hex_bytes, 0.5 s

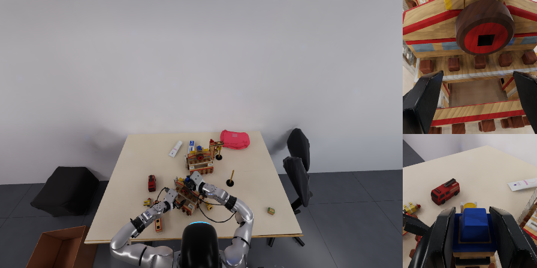R -79 799 428, -81 25 53, 54 -1 84, 31. L -113 892 370, 57 50 66, 77 -2 -64, 66. Camera 1004, 0 72 70, 100 -1 0

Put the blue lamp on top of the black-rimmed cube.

7C07F98078178277F3FFF7FD7F87FE8037F880E2D5
